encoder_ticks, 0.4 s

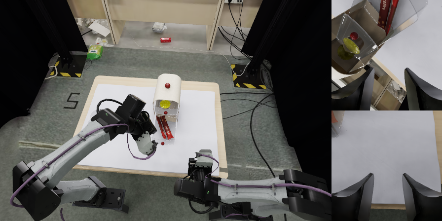R joints 84 80 34 -28 66 70, 165 -102 85, 92 1 -39, 3 -100 4, 40. L joints -33 73 64 -50 10 108, 276 133 191, 32 -41 -85, -50 70 -52, 42. Camera -88 25 880, 54 3 -84, 7 -100 1
3002,2964,2438,1728,2801,2849,40,1673,2879,2771,1474,2161,3281,42

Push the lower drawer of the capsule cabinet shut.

2970,3135,2588,1774,2777,2836,40,1804,2836,2807,1378,2264,3236,43
